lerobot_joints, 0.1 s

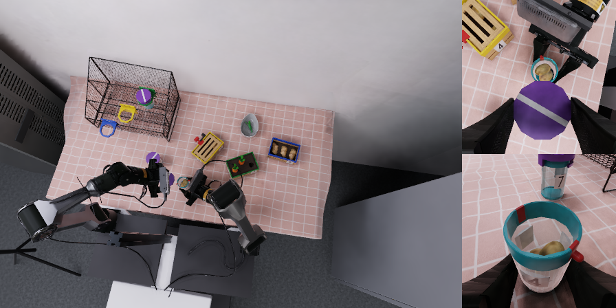R joints 44 117 -20 -24 -65 -4, 190 12 26, 29 82 -50, 94 -33 1, 48. L joints -43 72 -45 -20 43 46, 178 67 153, 17 -40 -90, -97 -24 -8, 59. Camera -6 -209 1212, 29 4 -96, 14 -99 1
{"right_j1.pos": 43.6, "right_j2.pos": 116.5, "right_j3.pos": -19.6, "right_j4.pos": -24.1, "right_j5.pos": -64.5, "right_j6.pos": -4.0, "right_grip.pos": 48, "left_j1.pos": -42.8, "left_j2.pos": 72.4, "left_j3.pos": -44.6, "left_j4.pos": -20.3, "left_j5.pos": 42.7, "left_j6.pos": 46.1, "left_grip.pos": 59}

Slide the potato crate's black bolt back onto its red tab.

{"right_j1.pos": 50.0, "right_j2.pos": 112.6, "right_j3.pos": -17.3, "right_j4.pos": -11.4, "right_j5.pos": -65.1, "right_j6.pos": -5.1, "right_grip.pos": 3, "left_j1.pos": -43.5, "left_j2.pos": 72.9, "left_j3.pos": -45.0, "left_j4.pos": -19.9, "left_j5.pos": 42.3, "left_j6.pos": 45.5, "left_grip.pos": 17}
